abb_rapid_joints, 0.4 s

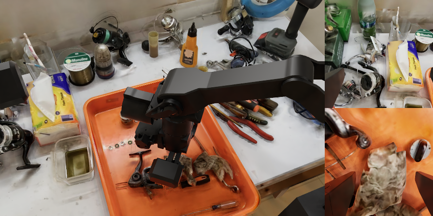R joints 51 118 88 -61 0 1, 240 -16 33, -2 -2 -100, 77 -64 0, 62. L joints -1 70 75 -45 0 -1, 354 306 287, 77 -1 -64, 1 -100 2, 86. Camera -43 127 663, 55 -21 -81, -36 -93 0
T_ROB_R: MoveAbsJ [50.5,118.0,87.7,-61.1,0.2,0.5], vmax, fine, tool0;
T_ROB_R: g_MoveTo 61.6;
T_ROB_L: MoveAbsJ [-0.8,70.2,75.2,-44.6,-0.2,-1.3], vmax, fine, tool0;
T_ROB_L: g_MoveTo 86.0;

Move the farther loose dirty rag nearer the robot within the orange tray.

T_ROB_R: MoveAbsJ [48.4,115.2,99.5,-75.8,0.5,-1.6], vmax, fine, tool0;
T_ROB_R: g_MoveTo 61.3;
